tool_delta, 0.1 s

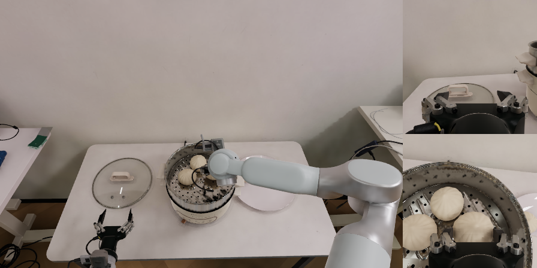R 48 815 555, -6 86 50, 99 0 12, 70. L -312 836 397, -8 24 97, 100 6 6, 90. Camera 1001, 0 73 68, 100 0 0

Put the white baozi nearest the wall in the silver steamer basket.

R496500507500500500480
